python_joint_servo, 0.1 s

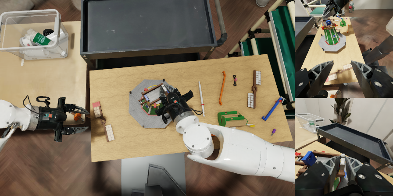R joints -8 -39 -15 -121 91 13 -49, 499 -53 221, 81 31 -50, 44 -88 17, 10. L joints -31 -19 51 -88 -56 -9 -69, 388 252 224, -2 -70 -71, -100 2 0, 45. Camera 308 22 861, 24 -1 -97, -4 -100 0
right.servo_j([-0.131, -0.688, -0.262, -2.117, 1.580, 0.223, -0.860])
right.gripper.move(0.010)
left.servo_j([-0.542, -0.330, 0.893, -1.527, -0.985, -0.149, -1.204])
left.gripper.move(0.045)

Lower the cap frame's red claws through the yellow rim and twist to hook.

right.servo_j([-0.167, -0.762, -0.234, -2.139, 1.655, 0.181, -1.085])
right.gripper.move(0.000)
